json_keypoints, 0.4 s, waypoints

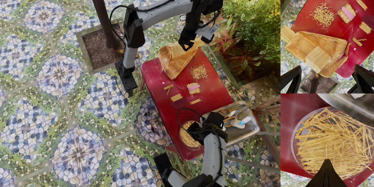R 214 -168 46, -1 0 -100, 37 -93 -1, 0. L 340 254 251, 15 -19 -97, -77 -64 1, 88. Camera -49 -45 876, 10 23 -97, 92 -39 0
{"right": {"points": [216.0, -168.6, 165.5, 210.7, -158.6, 45.6, 218.1, -177.4, 45.5]}, "left": {"points": [322.1, 276.8, 367.6, 298.9, 219.0, 251.6, 381.7, 288.4, 250.8]}}

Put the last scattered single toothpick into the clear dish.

{"right": {"points": [216.1, -170.2, 155.8, 211.4, -161.1, 35.8, 218.3, -179.9, 35.8]}, "left": {"points": [322.0, 276.7, 367.4, 298.5, 218.7, 251.5, 381.8, 288.5, 250.6]}}
